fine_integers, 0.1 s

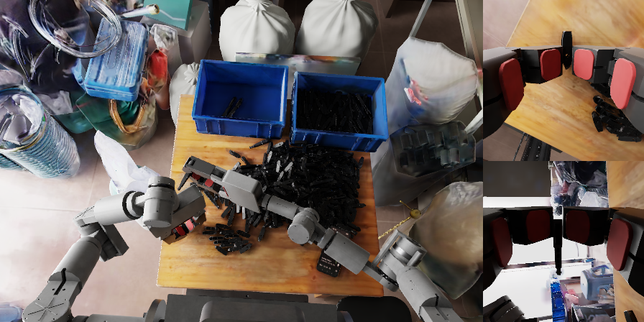R 524 240 119, 38 91 -17, -7 -16 -98, 2. L 333 231 9, -1 0 -100, 58 -82 -1, 2. Camera 41 17 1291, 41 3 -91, 6 -100 0
52421,23958,11905,-17185,3470,-2896,174,33346,23106,940,-29858,-9511,153,243

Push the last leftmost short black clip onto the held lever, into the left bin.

52437,24176,12400,-17102,3548,-2875,0,33515,23329,3200,-30184,-8813,181,0
